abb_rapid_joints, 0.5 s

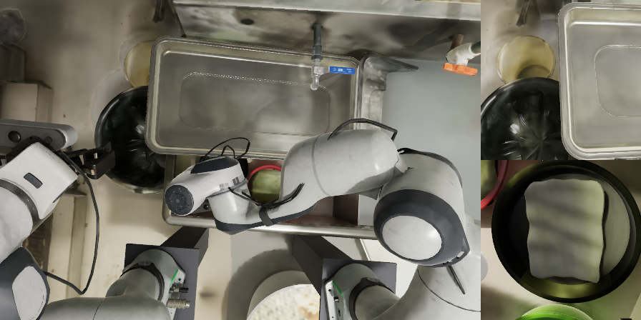R joints 4 59 56 -116 -85 121 -84, 331 151 239, 23 -10 -97, -25 96 -16, 87. L joints 4 -64 5 -162 3 125 8, 350 356 663, 47 1 -88, -3 -100 -2, 88. Camera 309 61 1222, 5 1 -100, 7 -100 0
T_ROB_R: MoveAbsJ [4.2,59.0,56.4,-115.7,-84.7,120.7,-84.3], vmax, fine, tool0;
T_ROB_R: g_MoveTo 87.3;
T_ROB_L: MoveAbsJ [3.7,-64.1,5.1,-161.8,2.6,125.1,7.9], vmax, fine, tool0;
T_ROB_L: g_MoveTo 87.8;

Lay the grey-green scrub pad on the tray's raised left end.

T_ROB_R: MoveAbsJ [6.0,61.7,53.7,-114.2,-87.7,122.1,-81.2], vmax, fine, tool0;
T_ROB_R: g_MoveTo 87.8;
